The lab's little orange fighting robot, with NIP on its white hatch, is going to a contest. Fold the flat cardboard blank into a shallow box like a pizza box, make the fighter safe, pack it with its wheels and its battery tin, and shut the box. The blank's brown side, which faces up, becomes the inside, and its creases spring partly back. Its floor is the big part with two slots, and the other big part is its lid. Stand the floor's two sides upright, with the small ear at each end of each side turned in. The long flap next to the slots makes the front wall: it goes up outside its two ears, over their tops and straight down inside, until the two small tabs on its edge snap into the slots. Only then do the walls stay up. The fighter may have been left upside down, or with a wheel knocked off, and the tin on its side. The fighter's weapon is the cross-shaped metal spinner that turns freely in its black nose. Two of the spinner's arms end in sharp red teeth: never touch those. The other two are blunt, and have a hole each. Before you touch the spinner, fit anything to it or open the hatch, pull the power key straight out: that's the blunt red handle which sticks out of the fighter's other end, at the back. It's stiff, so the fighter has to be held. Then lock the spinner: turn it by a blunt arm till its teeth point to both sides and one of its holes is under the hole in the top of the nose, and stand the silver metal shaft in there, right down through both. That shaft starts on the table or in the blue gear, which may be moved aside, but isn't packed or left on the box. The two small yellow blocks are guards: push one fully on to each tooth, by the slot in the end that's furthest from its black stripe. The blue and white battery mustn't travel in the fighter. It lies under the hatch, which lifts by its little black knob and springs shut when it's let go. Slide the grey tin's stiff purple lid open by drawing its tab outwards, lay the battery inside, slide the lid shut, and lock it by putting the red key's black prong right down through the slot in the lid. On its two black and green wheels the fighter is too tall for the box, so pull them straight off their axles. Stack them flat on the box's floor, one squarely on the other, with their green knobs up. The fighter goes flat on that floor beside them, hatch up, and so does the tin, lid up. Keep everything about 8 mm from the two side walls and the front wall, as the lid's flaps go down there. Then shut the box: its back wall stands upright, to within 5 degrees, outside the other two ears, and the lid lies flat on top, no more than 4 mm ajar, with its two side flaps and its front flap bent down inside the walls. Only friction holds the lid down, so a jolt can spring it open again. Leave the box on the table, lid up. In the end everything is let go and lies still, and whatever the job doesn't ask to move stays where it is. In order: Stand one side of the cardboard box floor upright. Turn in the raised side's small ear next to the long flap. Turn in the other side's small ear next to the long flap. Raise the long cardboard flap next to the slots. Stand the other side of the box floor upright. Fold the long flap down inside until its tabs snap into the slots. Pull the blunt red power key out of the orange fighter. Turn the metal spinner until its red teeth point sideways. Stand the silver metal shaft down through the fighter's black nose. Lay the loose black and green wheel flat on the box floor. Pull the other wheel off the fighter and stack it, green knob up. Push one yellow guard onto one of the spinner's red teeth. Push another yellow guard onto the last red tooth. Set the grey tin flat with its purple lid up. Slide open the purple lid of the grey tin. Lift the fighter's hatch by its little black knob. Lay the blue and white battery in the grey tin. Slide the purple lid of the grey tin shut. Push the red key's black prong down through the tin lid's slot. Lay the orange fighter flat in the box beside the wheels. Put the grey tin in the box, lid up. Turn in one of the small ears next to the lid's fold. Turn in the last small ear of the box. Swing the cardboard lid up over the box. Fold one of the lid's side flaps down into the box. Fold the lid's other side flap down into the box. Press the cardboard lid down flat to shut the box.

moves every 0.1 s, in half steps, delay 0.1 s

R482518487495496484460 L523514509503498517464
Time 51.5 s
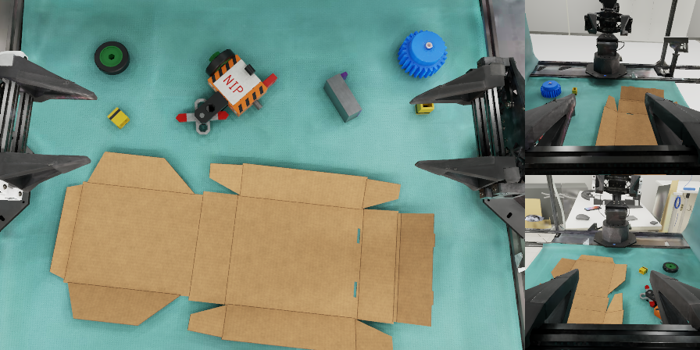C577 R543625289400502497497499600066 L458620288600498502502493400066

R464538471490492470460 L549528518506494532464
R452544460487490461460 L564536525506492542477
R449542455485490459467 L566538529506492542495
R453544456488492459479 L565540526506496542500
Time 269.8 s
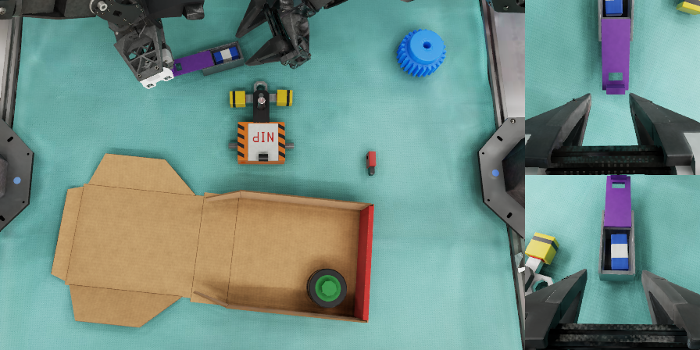C577 R493693348423558473468502595051 L464687340526596511533502406035

R488512496 L503528492
R488510496 L504528491
R488510496 L504528491
R490508497 L503524492
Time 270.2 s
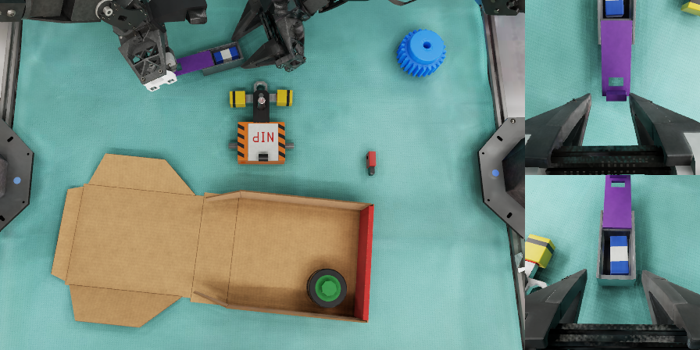C577 R491695347423558473468502595051 L464690340526596511533502406035

R492504497 L502518491
R497502498 L500514490
L502512491
L500512490
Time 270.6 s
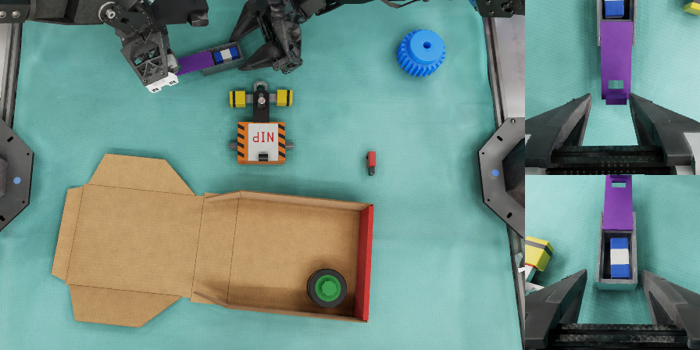C577 R490696347423558473468502595051 L465691340526596511533502406035

L500510493
L500508493
L501504496
hold
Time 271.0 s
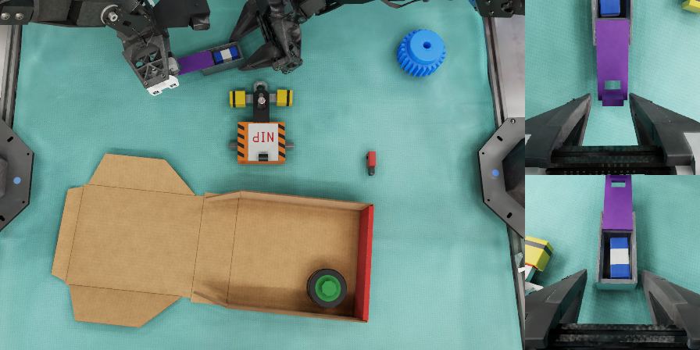C577 R490696347423558473468502595051 L465692339525596510532501405035

hold
R499498502500498500460 L497500500500500500465
R500498500500498500460 L497500500500500500465
R502500501500500500463 L499500502500500500479
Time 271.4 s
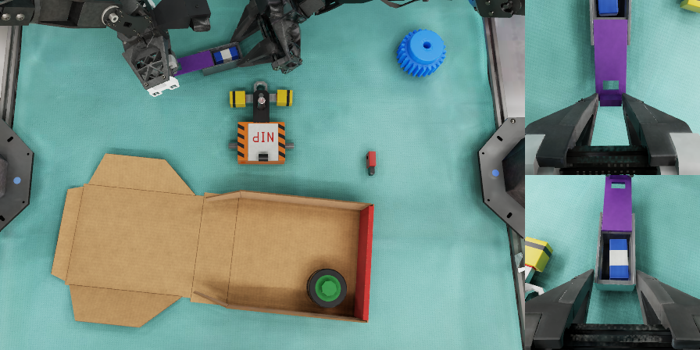C577 R490696347423558473468501595036 L465693339525596510532501405021

R503500500498500499465 L500500500500500500481
R503500500498500499465 L500500500500500500481
R502500501498500499465 L500500500500500500481
hold
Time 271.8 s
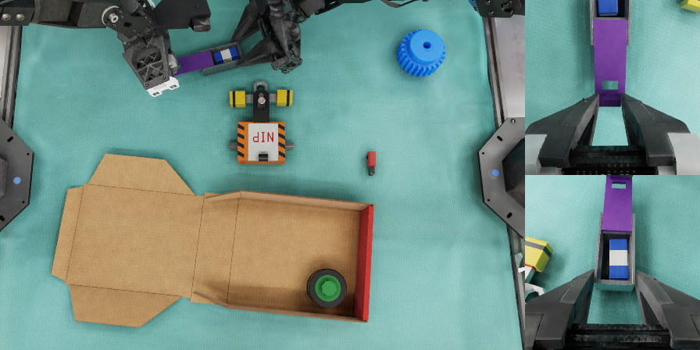C577 R490696347423558473468501595036 L465693339525596510532501405020

hold
hold
hold
L514500505
L528500509
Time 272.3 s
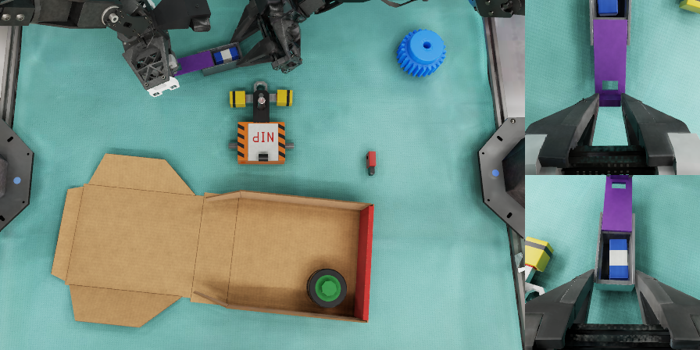C577 R490696347423558473468501595036 L465693339525596509532501405020

L542500514
L545500516
L531500513
L527500510
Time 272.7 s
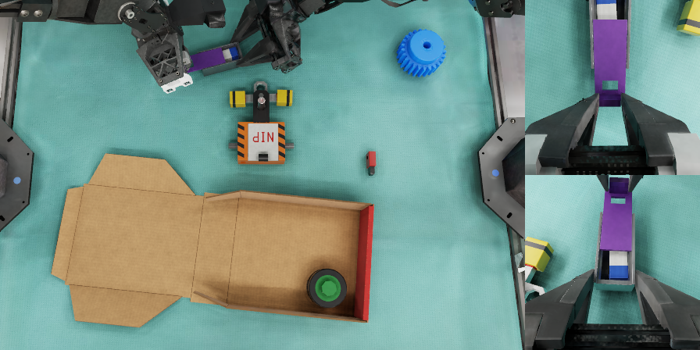C577 R490696347423558473468502595036 L470693340525596509532501405020

L529500511
L529500511
L521498508
L517500507
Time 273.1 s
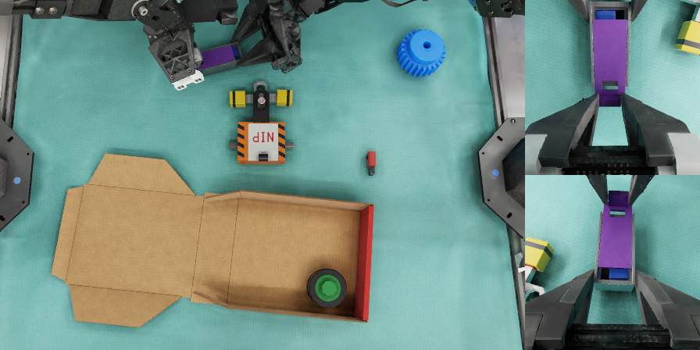C577 R490696347423558473468502595036 L474693342525596509532501405020

L518500509
L521500508
L520500507
L518500509
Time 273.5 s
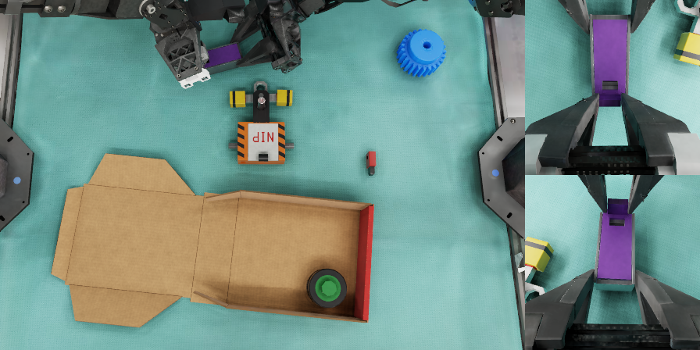C577 R490696347423558473468502595036 L477692342525596509532501405020

L514500508
L511500506
L509500504
L509500504
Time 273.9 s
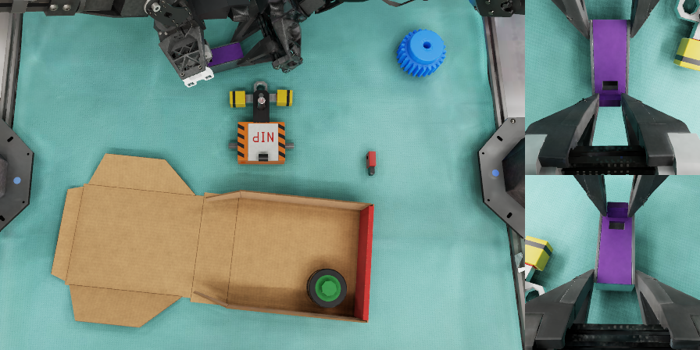C577 R490696347423558473468502595036 L478692343524597509532501405020

L509500504
L509500504
L509500504
L509500504
L509500504
R498498499502500501517 L505496504501498498517
R500500497500500500517 L502494501501498498517
R519466501500498500514 L497458488501500498514
R542432504 L490422473501502498500
R552432496502488501500 L492424447501506496500
